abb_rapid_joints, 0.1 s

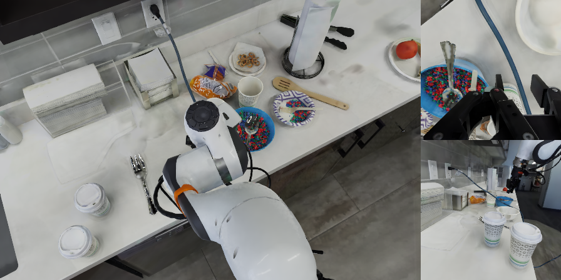R joints -27 6 37 -127 -18 146 28, 596 84 161, 25 -7 -96, 10 99 -5, 39. Camera 169 91 1052, 45 0 -89, -1 -100 0
MoveAbsJ [-27.1,6.4,36.6,-126.9,-18.1,146.4,27.5], vmax, fine, tool0;
g_MoveTo 39.2;

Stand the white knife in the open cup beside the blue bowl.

MoveAbsJ [-27.1,12.0,33.5,-123.4,-22.5,149.2,32.1], vmax, fine, tool0;
g_MoveTo 40.2;
